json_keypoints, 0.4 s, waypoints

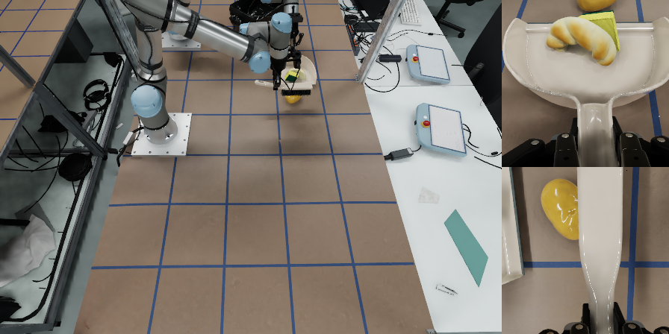R 534 -183 130, 0 -1 -100, 2 -100 1, 22. L 638 133 75, 4 -61 -79, -100 -7 1, 30. Camera 420 -1092 1007, 0 48 -88, 100 0 -1
{"right": {"points": [534.2, -181.9, 249.7, 533.9, -161.7, 129.5, 534.7, -203.9, 129.8]}, "left": {"points": [633.2, 206.1, 170.8, 612.9, 131.5, 75.7, 662.3, 135.1, 75.2]}}

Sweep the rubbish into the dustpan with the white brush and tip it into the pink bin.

{"right": {"points": [539.2, -218.1, 250.6, 538.8, -208.9, 130.6, 539.1, -229.1, 130.7]}, "left": {"points": [631.7, 189.8, 171.8, 627.3, 119.2, 74.4, 647.2, 120.9, 74.3]}}
